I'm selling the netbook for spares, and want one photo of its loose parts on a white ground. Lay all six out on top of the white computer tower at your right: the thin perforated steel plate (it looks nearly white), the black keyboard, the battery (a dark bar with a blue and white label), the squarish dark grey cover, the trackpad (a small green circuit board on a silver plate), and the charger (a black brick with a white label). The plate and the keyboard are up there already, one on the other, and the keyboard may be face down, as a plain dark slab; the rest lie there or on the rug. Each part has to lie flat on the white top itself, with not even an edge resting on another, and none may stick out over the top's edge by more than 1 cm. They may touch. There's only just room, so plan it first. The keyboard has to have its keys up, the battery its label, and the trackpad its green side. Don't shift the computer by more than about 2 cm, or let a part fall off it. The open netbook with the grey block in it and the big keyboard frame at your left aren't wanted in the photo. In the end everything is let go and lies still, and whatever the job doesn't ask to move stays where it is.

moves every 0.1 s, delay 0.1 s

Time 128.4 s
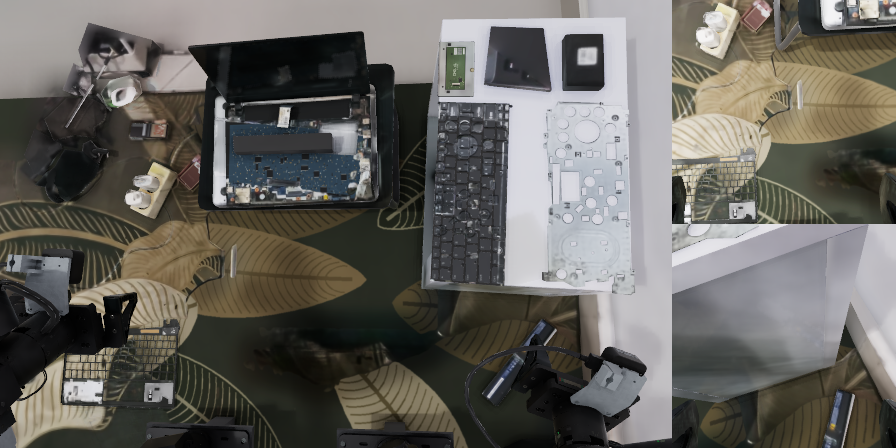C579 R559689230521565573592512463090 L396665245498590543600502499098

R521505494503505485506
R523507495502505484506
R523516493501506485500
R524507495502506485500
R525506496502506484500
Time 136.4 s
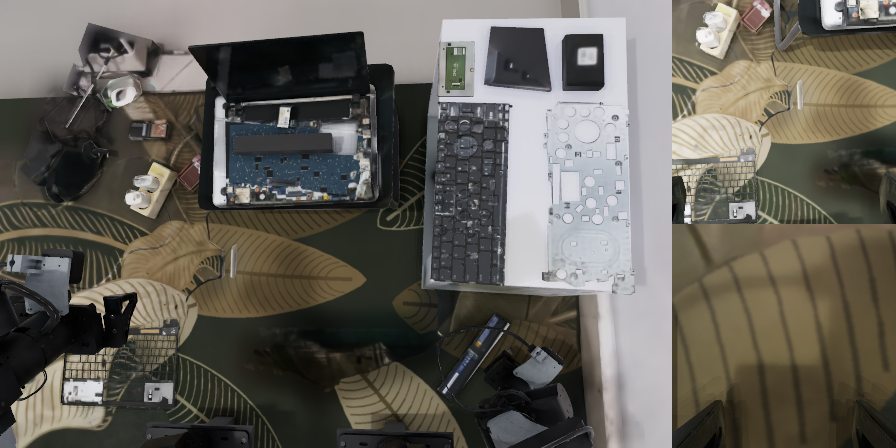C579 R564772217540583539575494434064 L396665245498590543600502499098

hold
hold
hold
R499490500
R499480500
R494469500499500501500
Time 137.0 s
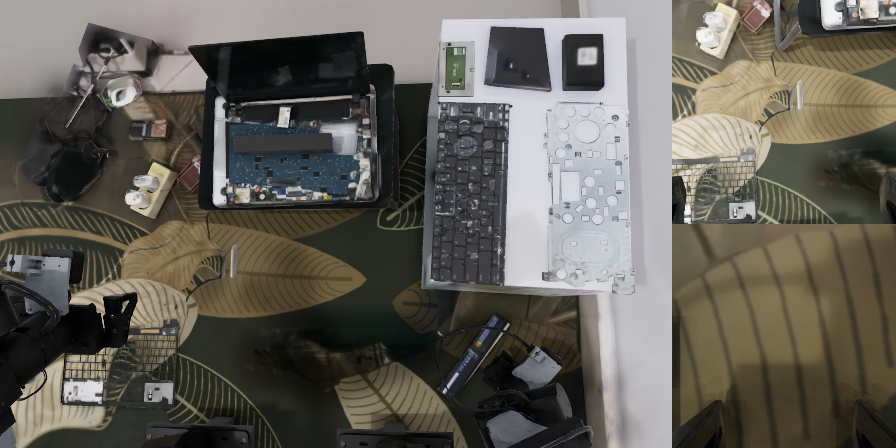C579 R564770216540583539575495434064 L396665245498590543600502499098

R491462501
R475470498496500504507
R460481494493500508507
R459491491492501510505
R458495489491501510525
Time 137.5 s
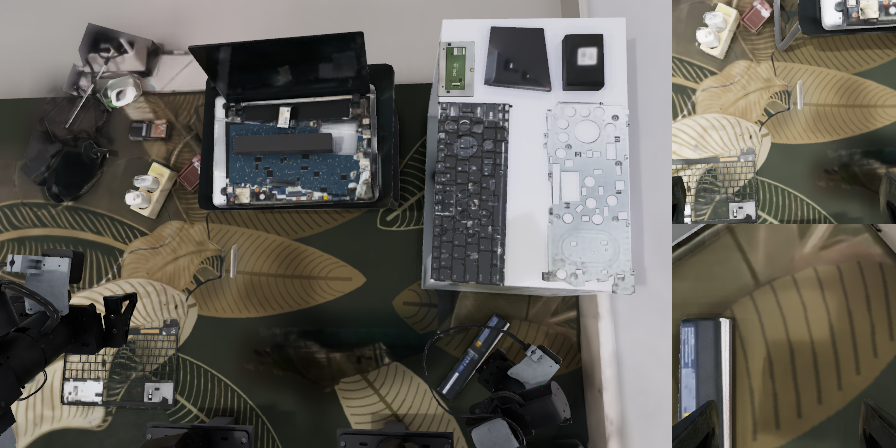C579 R555758218537585537577494437077 L396665245498590543600502499098

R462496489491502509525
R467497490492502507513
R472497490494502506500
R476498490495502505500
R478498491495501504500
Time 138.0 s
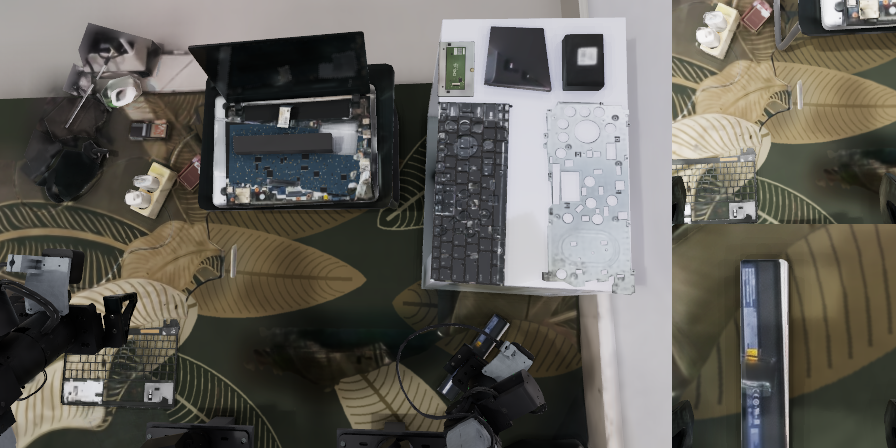C579 R544757217531589532578495438095 L396665245498590543600502499098

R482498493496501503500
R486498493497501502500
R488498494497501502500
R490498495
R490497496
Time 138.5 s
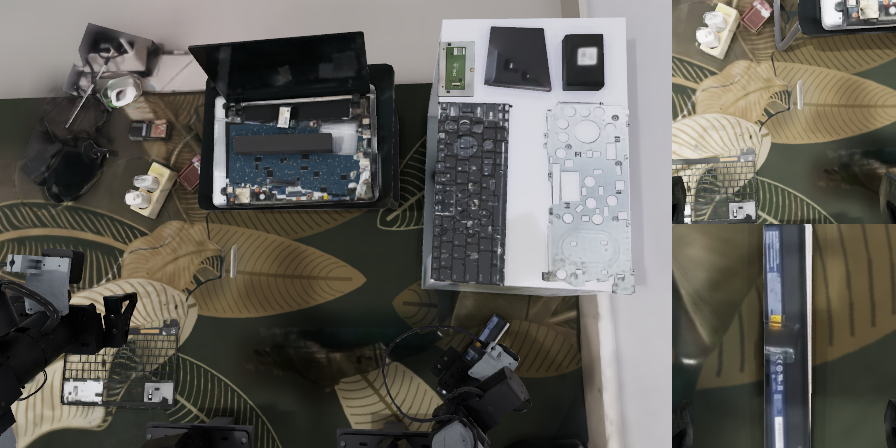C579 R538756216528591530579496439095 L396665245498590543600502499098

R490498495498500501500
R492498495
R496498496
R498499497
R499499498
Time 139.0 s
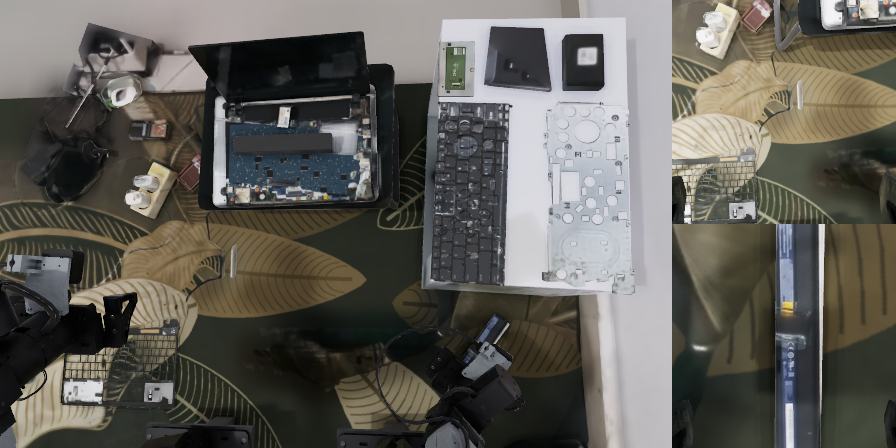C579 R535756215527592529579496439095 L396665245498590543600502499098

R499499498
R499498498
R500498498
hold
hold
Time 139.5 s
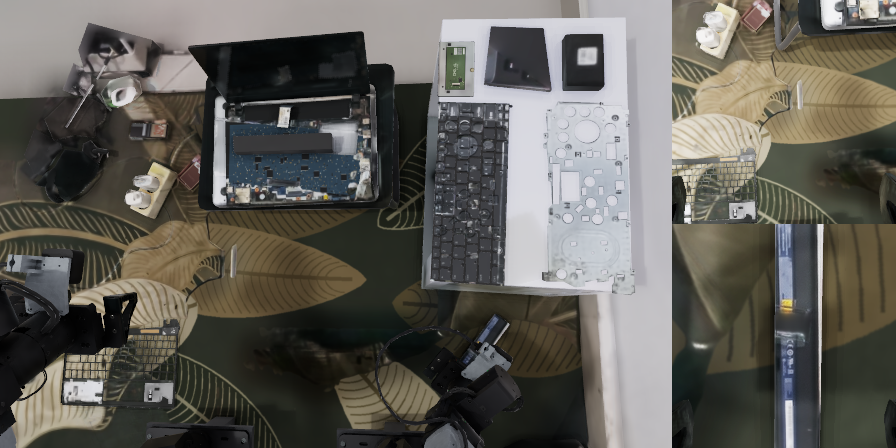C579 R535756215528592529579495439095 L396665245498590543600502499098

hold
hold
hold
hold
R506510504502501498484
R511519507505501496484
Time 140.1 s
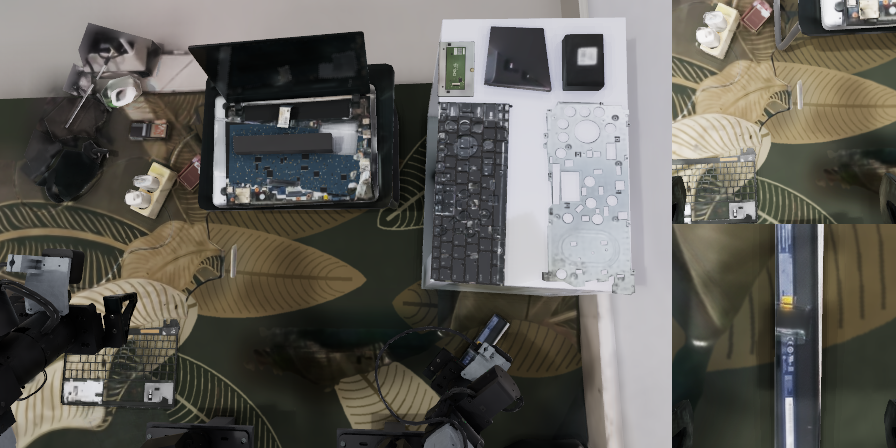C579 R535758214527592528579495439084 L396665245498590543600502499098

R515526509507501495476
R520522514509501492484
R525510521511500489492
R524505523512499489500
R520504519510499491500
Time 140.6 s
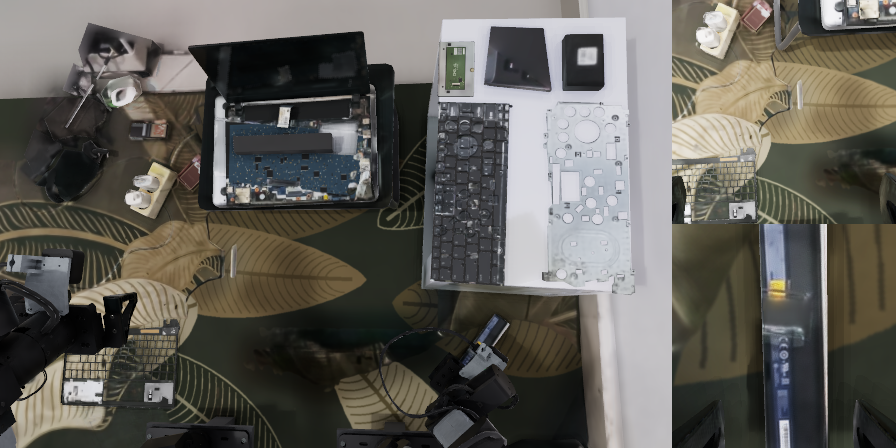C579 R537767214529591528577495437065 L396665245498590543600502499098

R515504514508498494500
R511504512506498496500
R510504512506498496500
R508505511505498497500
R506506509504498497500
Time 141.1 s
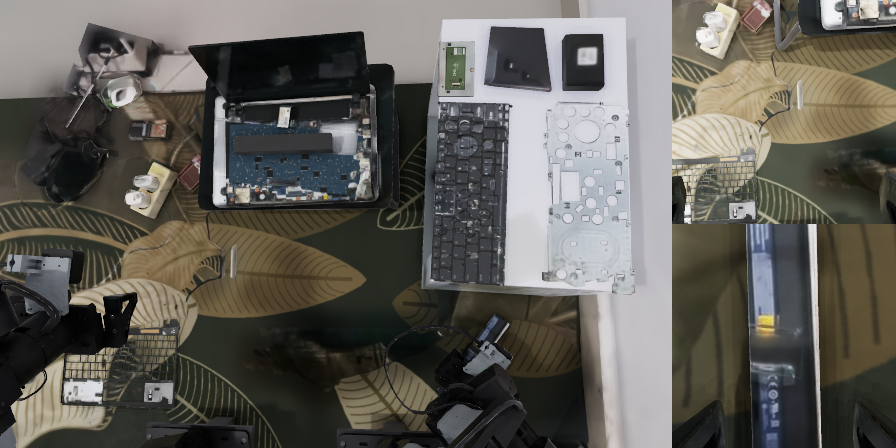C579 R539771216532589531577494436065 L396665245498590543600502499098

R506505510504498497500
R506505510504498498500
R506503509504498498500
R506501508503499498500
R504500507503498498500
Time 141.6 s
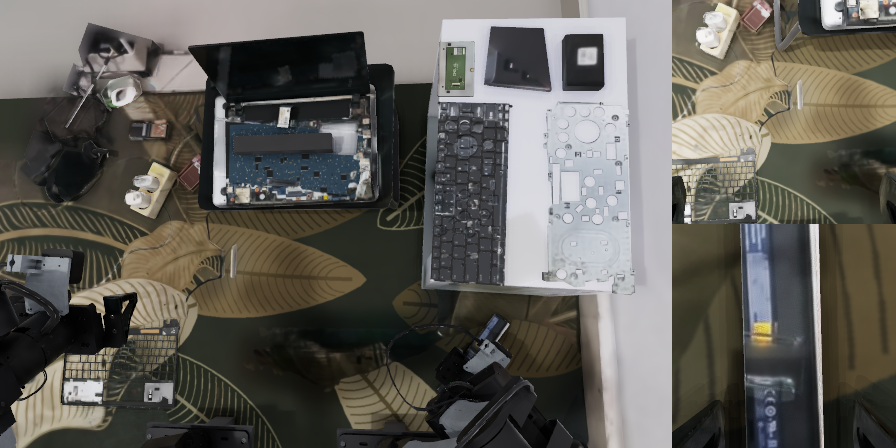C579 R540772217534589532577494436065 L396665245498590543600502499098

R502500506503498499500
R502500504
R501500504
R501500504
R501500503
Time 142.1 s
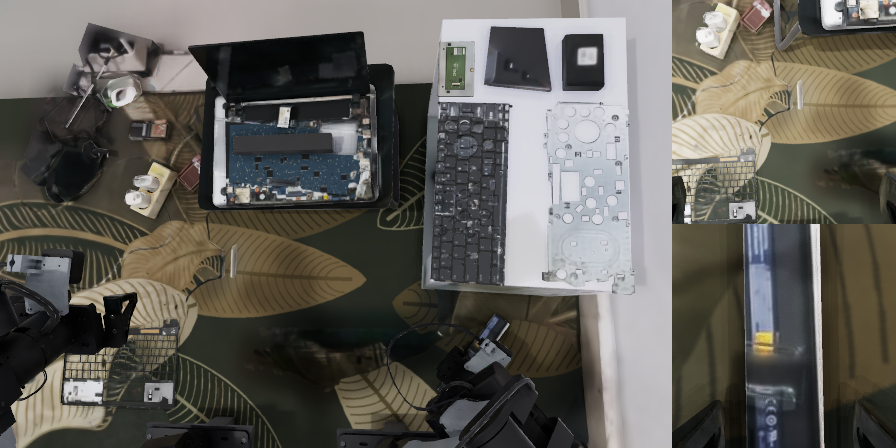C579 R541772217534588534578495437065 L396665245498590543600502499098

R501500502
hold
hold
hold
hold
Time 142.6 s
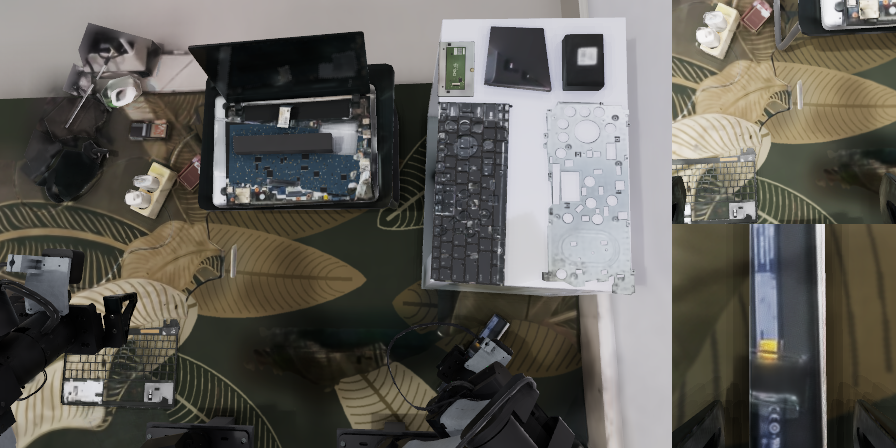C579 R541772218534587535578495438065 L396665245498590543600502499098

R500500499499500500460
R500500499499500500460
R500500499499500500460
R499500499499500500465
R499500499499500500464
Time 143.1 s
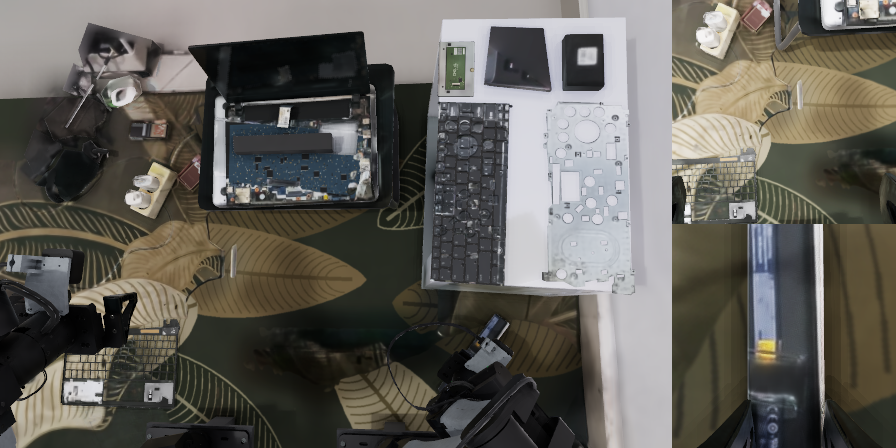C579 R541772218534587535578495438036 L396665245498590543600502499098

R499500499499500500464
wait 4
R500493499
R499486499
R501471499501501499490
R502461500503501498490
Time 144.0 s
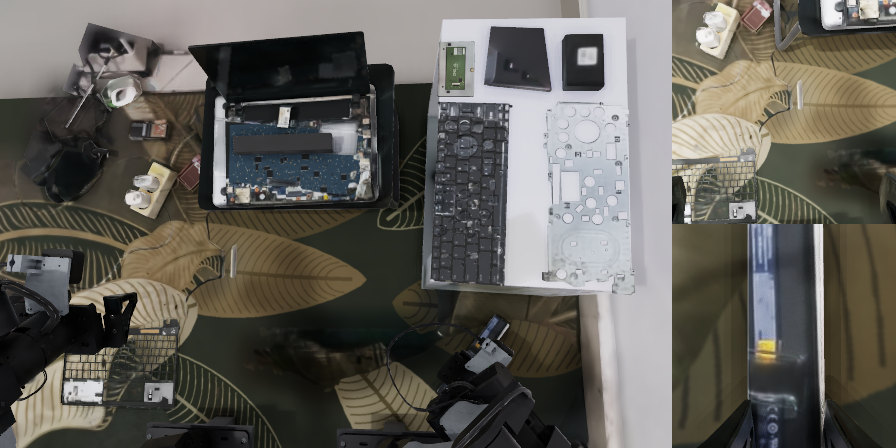C579 R541768218534587535578495438036 L396665245498590543600502499098

R510452495505501498490
R515449489506501499490
R516447486506500500490
R513444491508496500490
R508440498509492500490
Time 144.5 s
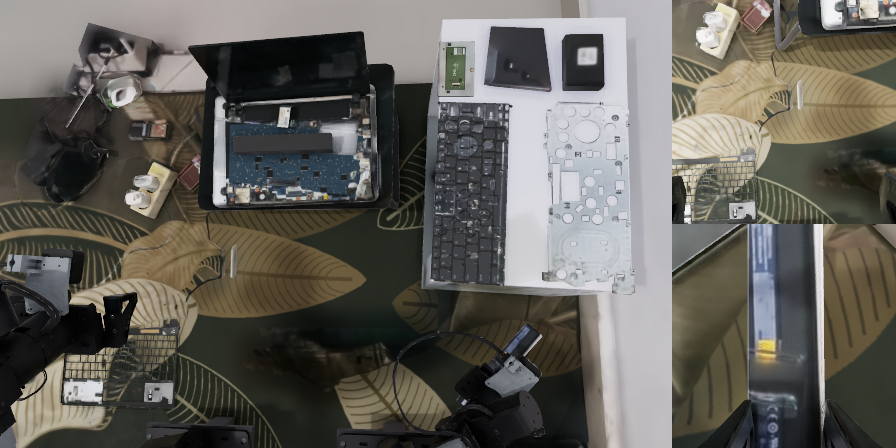C579 R551744215546579541573492432036 L396665245498590543600502499098

R506437501510491500490
R501434503511490500490
R500431504512490499490
R497428504512490498490
R495426504512489497490
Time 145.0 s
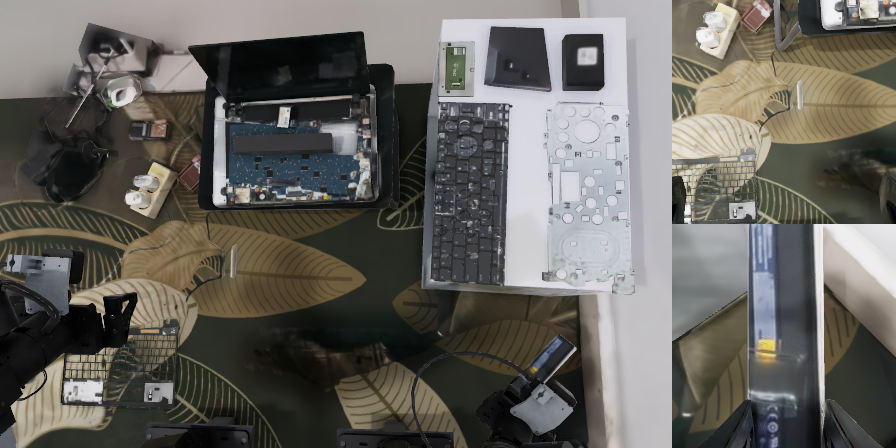C579 R556718212548572551575496434036 L396665245498590543600502499098

R493424507512488497490
R492423509511488497490
R490423517510486497490
R489423522509486497490
R488428532506484499490
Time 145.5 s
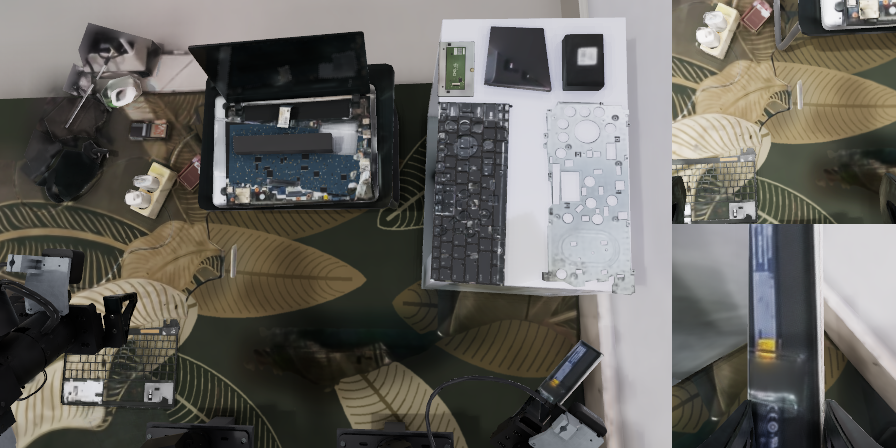C579 R555689213546564561581497441036 L396665245498590543600502499098

R488433541503483500490
R487442553500482501490
R489449556497485501490
R493462552496489500490
R497471546495493500490
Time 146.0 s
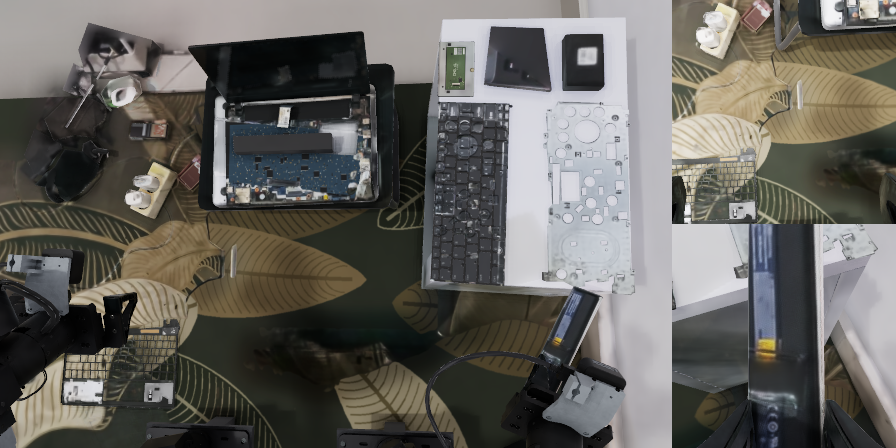C579 R550667234528567569594496465036 L396665245498590543600502499098

R499477541495496499490
R502482529497499499490
R502483531499498498490
R501483534498497498490
R498480545498495497490
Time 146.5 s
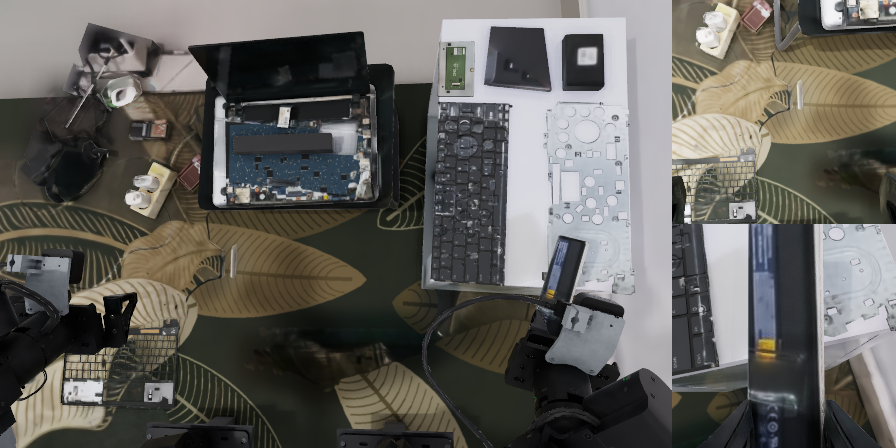C579 R549664246522574564596495473036 L396665245498590543600502499098

R500483538500496497490
R499488536500497497490
R499490537500497497490
R497489548500496497490
R499490540501497498490
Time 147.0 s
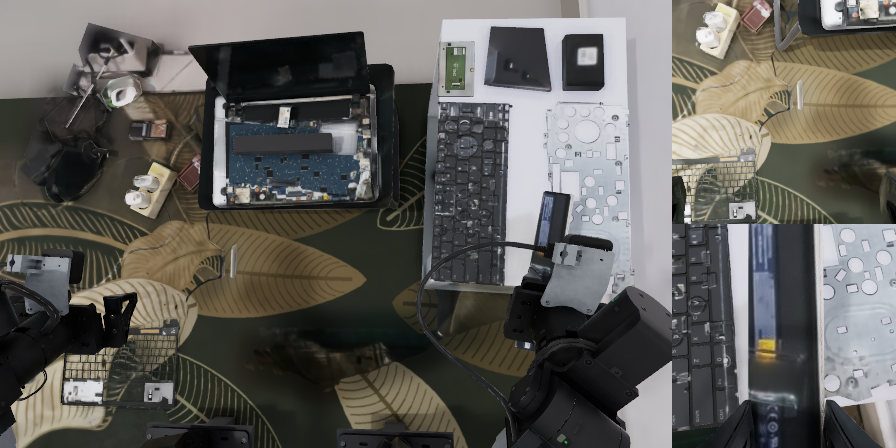C579 R546662261518577561598492482036 L396665245498590543600502499098

R499495539501498498490
R499498539500498498490
R496498544501497497490
R498498538502498498490
R499503530501499499490
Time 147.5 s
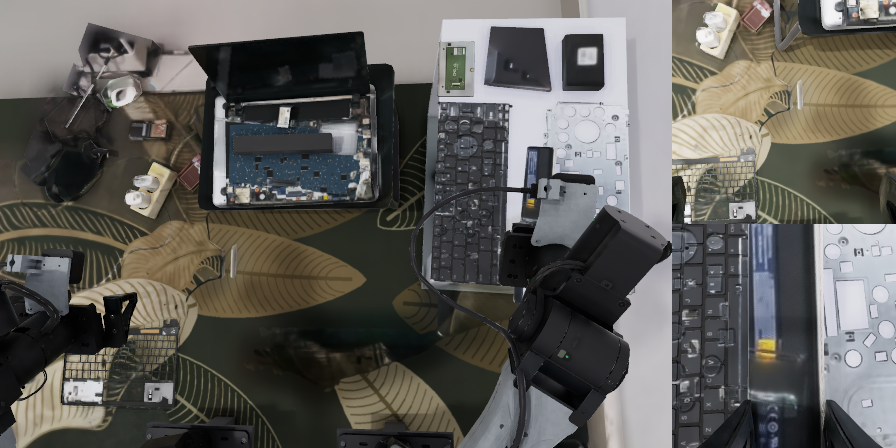C579 R545664275514580558599490489036 L396665245498590543600502499098

R501502524501500499490
R501502525502500499490
R499503524502499499490
R500501520
R501500516503500500490
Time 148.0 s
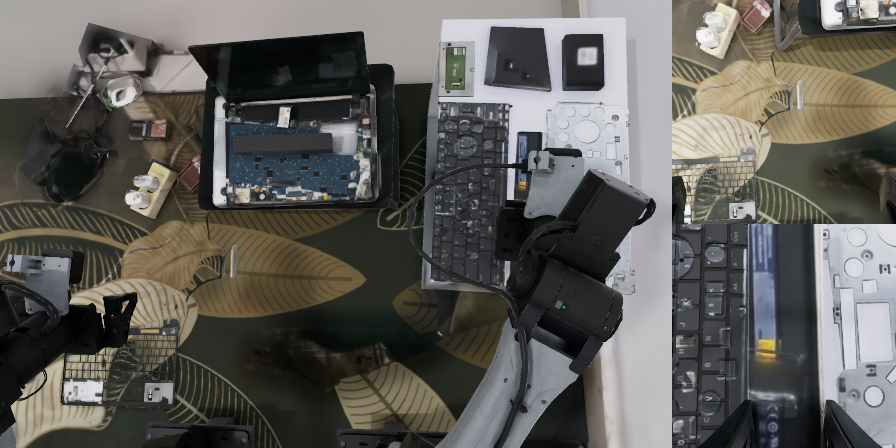C579 R544669280513583554599490491036 L396665245498590543600502499098

R501498513503501500490
R501499513502501500490
R501501512502501500490
R501503512501500501490
R501503512
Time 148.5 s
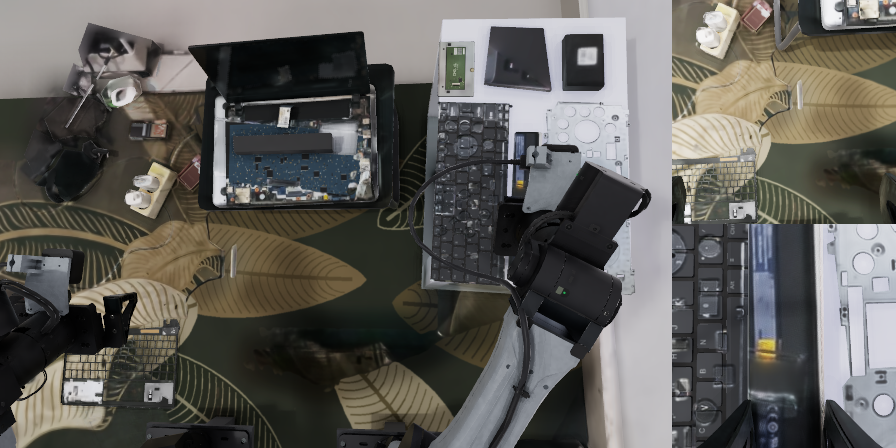C579 R545671280512585552599491491036 L396665245498590543600502499098

R501501512
R501498512503500500490
R501495511504500500490
R501495511504500500490
R501494512505500499490
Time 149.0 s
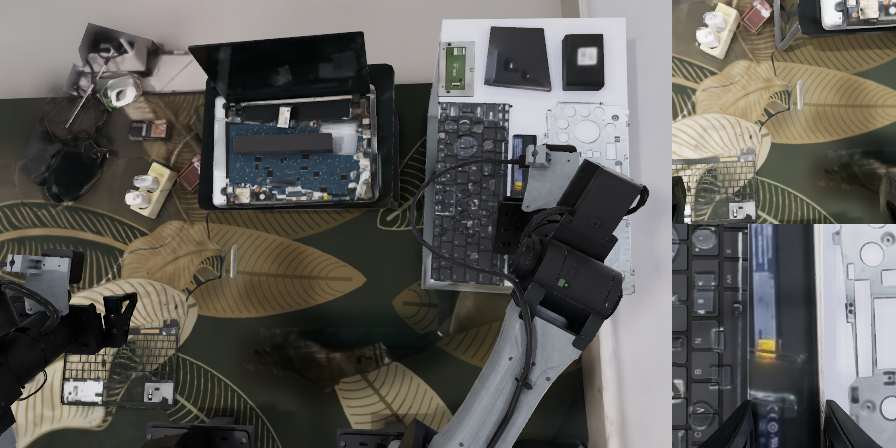C579 R544673280511586550599492491036 L396665245498590543600502499098

R501494512505500499490
R501495511505500499490
R501495510504500499490
R500496508503500500490
R500497505
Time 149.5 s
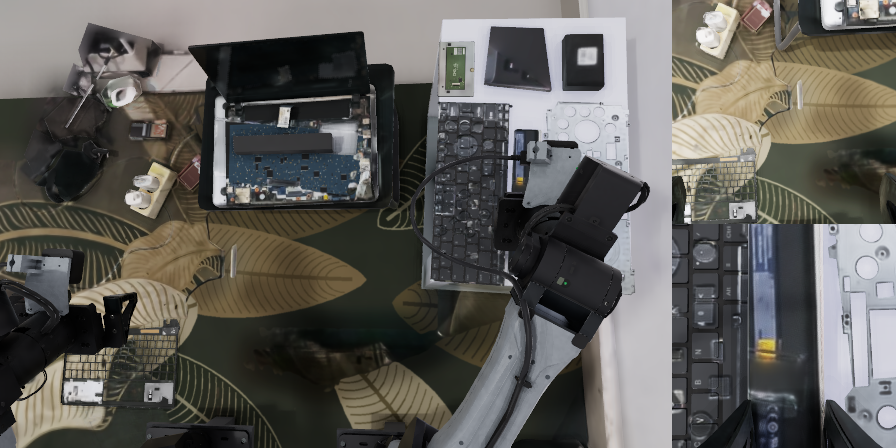C579 R545672282512585552599491491036 L396665245498590543600502499098

R499499502
hold
hold
hold
hold
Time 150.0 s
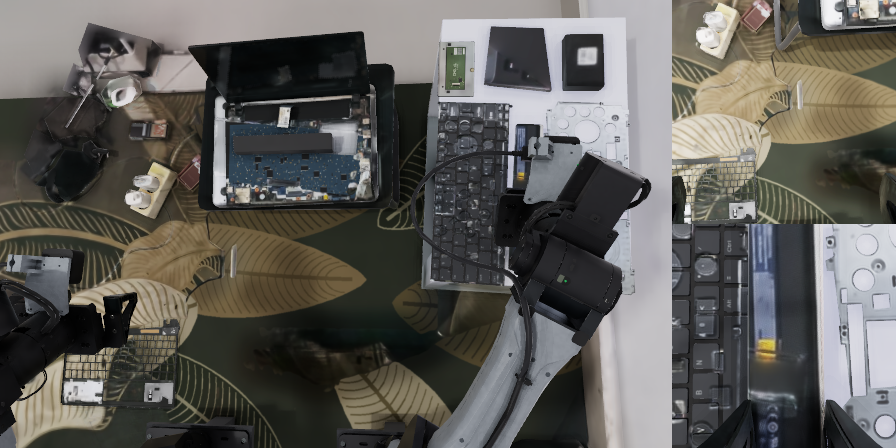C579 R545672283512584553599492490036 L396665245498590543600502499098

R499504499
R500509499497500501490
R500512499496500502490
R500513499495500502490
R499514498495500502490
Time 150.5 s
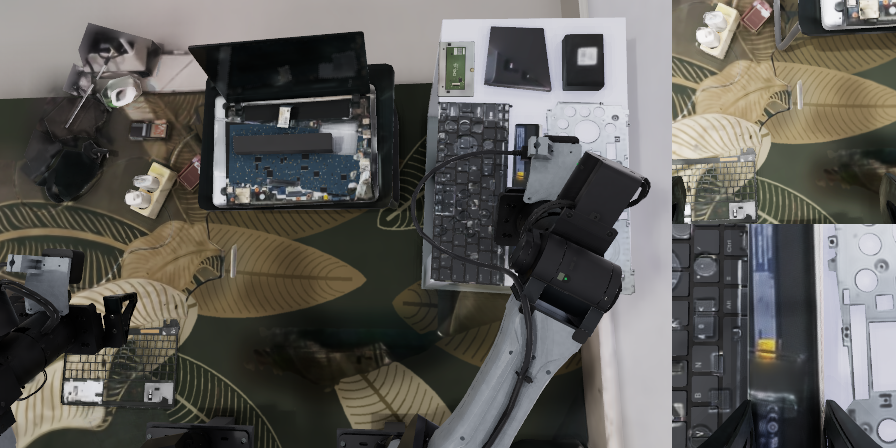C579 R545674284511585552599493491036 L396665245498590543600502499098

R499513497495500502490
R498512496495500502490
R498513496495500502490
R498513496495500502490
R498511495495500502490
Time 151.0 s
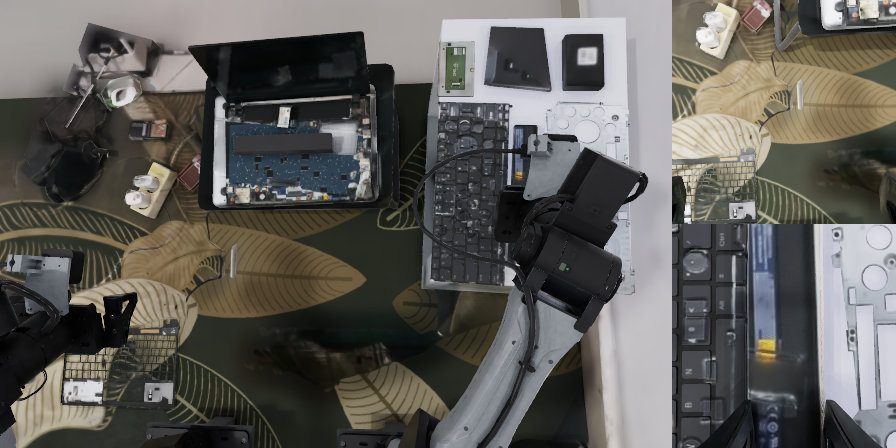C579 R545675284510586551599493491036 L396665245498590543600502499098

R498510495495500502490
R498510495495500502490
R498508495496500502490
R499504496
R499504496
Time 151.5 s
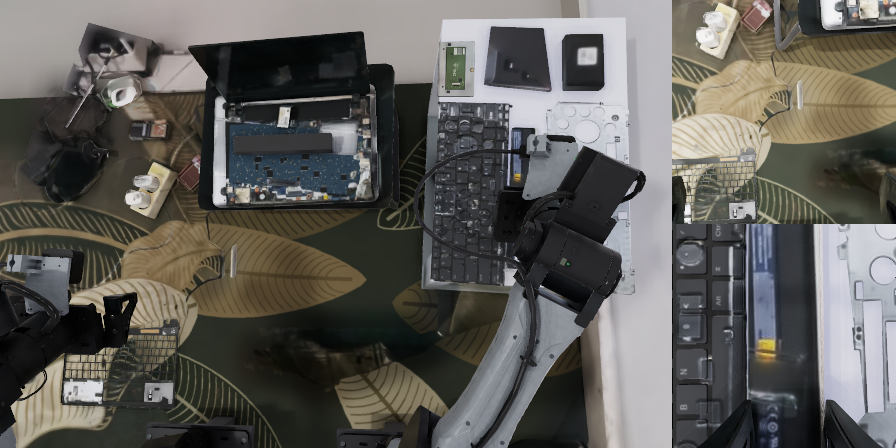C579 R545677284509587549599494491036 L396665245498590543600502499098

R499504496
R499504496
R499504496
R499504496
R499504497
R499504497
R499503497
R499503498
R499502498
R499502499
R500502499
R500502499
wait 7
R500501499499500500514
R500501499499500500508
R500501499499500500507
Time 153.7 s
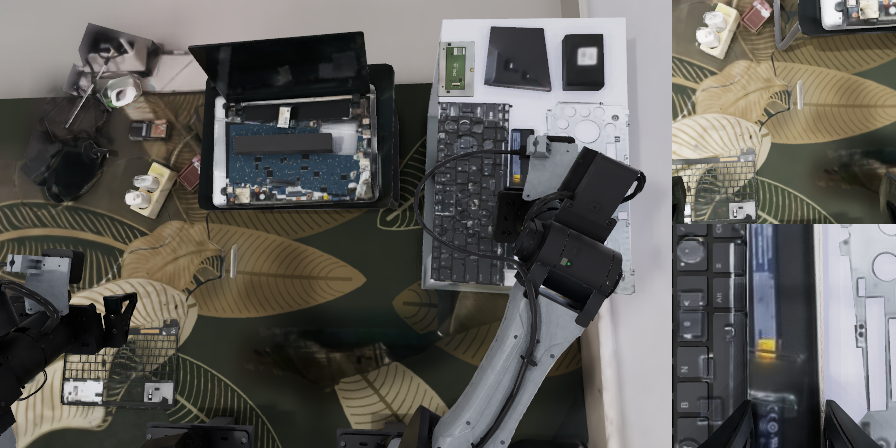C579 R545678283508588547599496491045 L396665245498590543600502499098

R501499502
R502499502
R502499502
R502499502
R502499502
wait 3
R501493501503500498500
R500486501505500497500
R500480501507500496500
R500474501509500495500
R500462501513500493500
R500449501518500491500
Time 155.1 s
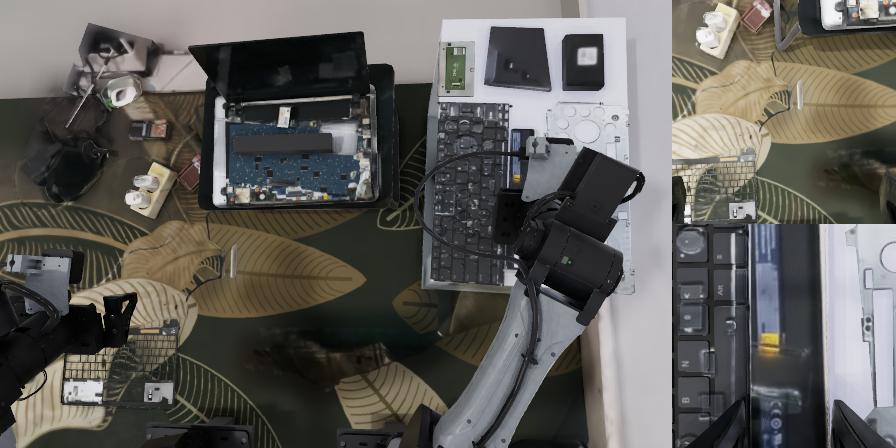C579 R545678283508588547599495491043 L396665245498590543600502499098

R500435501523500489500
R500425502526500487500
R493432492523500489500
R486444482519500492500
R478459473513499495500
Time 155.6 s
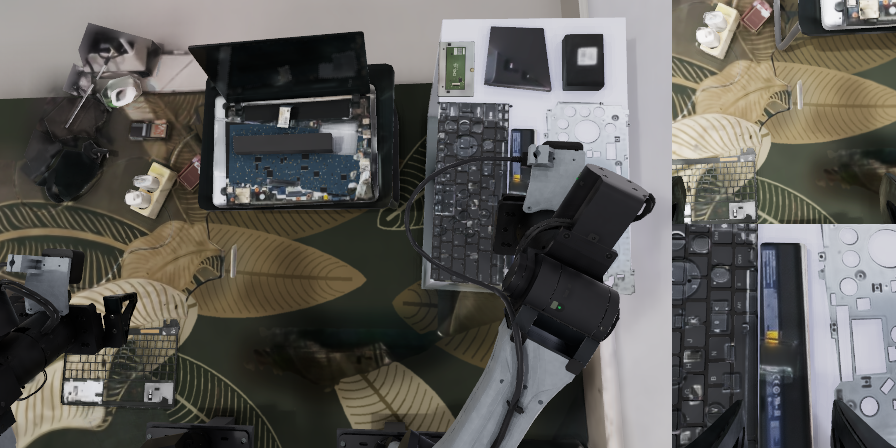C579 R543663279515579559599488490043 L396665245498590543600502499098

R475468469511500497500
R475473469509500498500
R475478468508501500523
R475479467508501500523
R474483465507501500512
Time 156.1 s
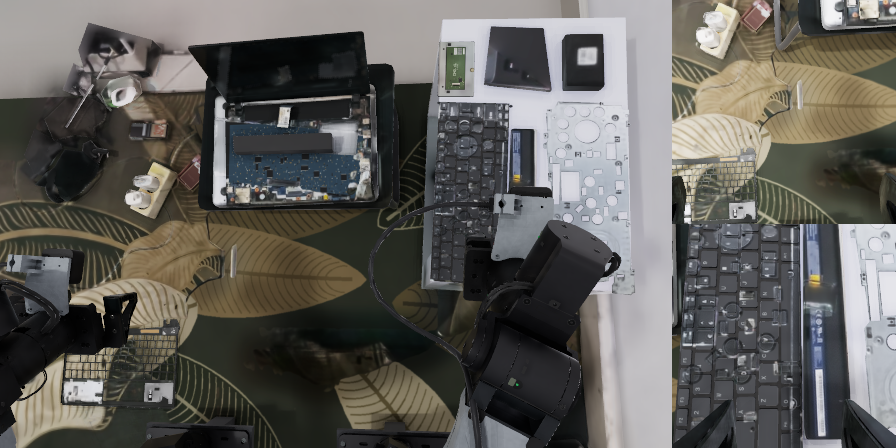C579 R532661266514579559599489491065 L396665245498590543600502499098

R473484464507501501526
R474485464507502501526
R475486464507502501514
R474488464507502501507
R474489464507502501506
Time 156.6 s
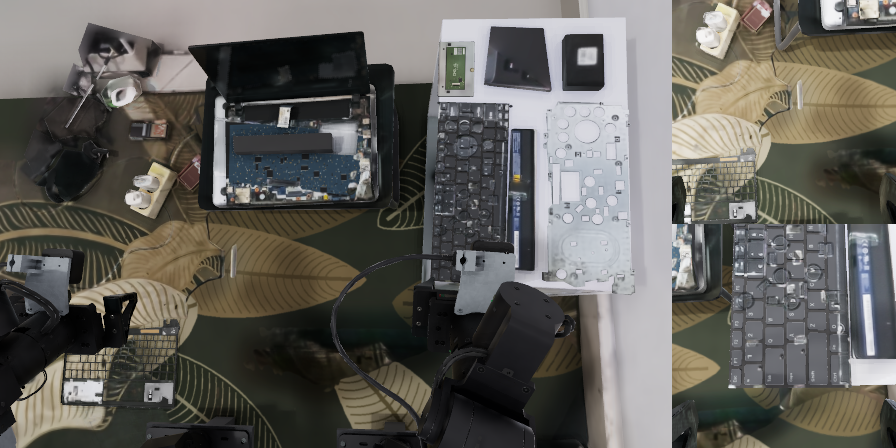C579 R520661249511580558599492491095 L396665245498590543600502499098

R476490466506502501500
R484490476506503500500
R487490480506503500500
R489492484506503501500
R489492484506502501500
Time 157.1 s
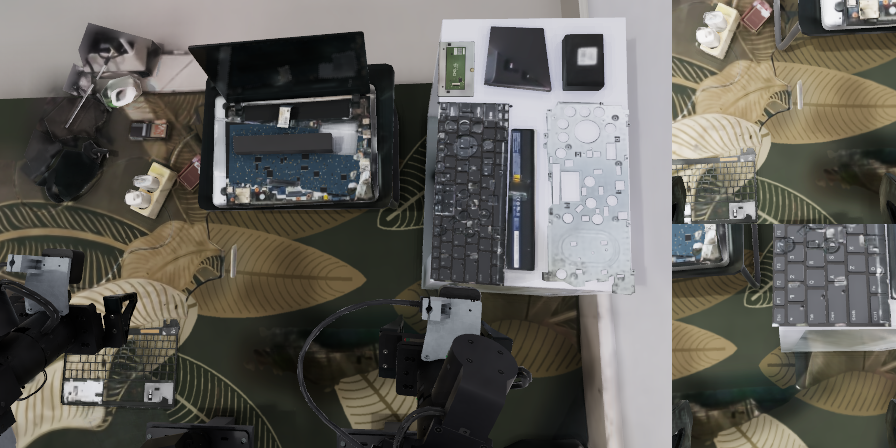C579 R513662241510581558599494491097 L396665245498590543600502499098

R490490485507502500500
R492489488507502500500
R494490490507502500500
R495490492507502500500
R495491492507501500500
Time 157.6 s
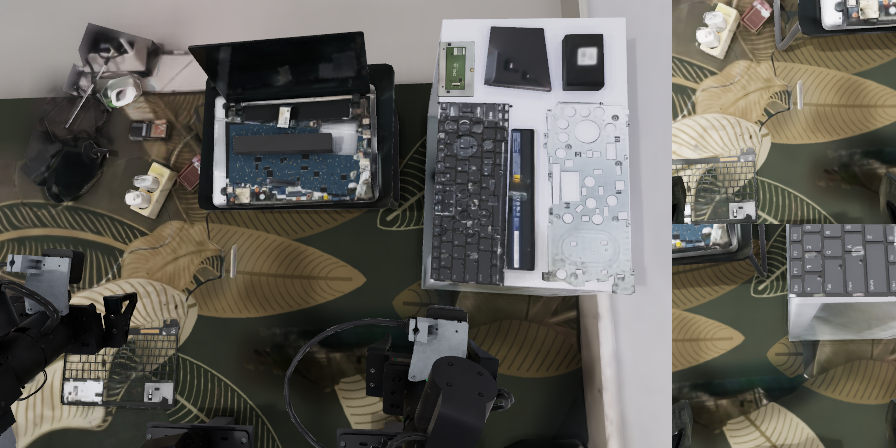C579 R510662236509582557599496490097 L396665245498590543600502499098

R494490493507501499500
R495489493508501499500
R496489496508501499500
R499489498508502500500
R499489500507502500500
